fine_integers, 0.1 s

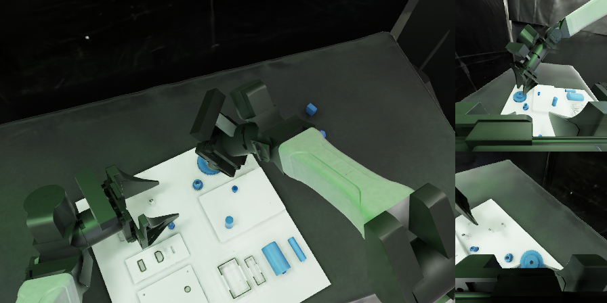R 482 -83 47, 42 57 -70, 81 -59 1, 48. L 404 47 99, 25 -95 -17, -97 -25 3, 73. Camera 166 9 772, 40 -15 -90, -32 -95 1
48187,-8280,4655,-23305,-11891,-9822,4785,40441,4658,9903,15503,-11606,12666,7320

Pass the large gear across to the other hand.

48701,-7706,3697,-23225,-11990,-9708,4768,40421,4660,9883,15505,-11594,12643,7398
